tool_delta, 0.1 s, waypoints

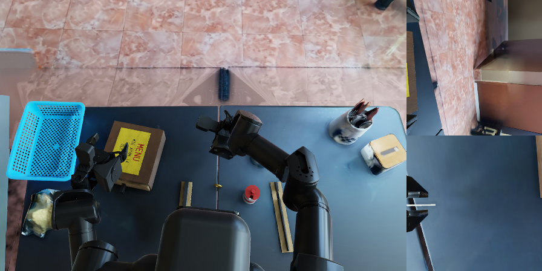R 59 1205 486, -30 95 8, 27 0 96, 14. L -308 1029 443, 30 28 91, 95 0 -31, 105. Camera 1257, 1 92 40, 100 -1 0

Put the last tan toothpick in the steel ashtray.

R498500505499499500501
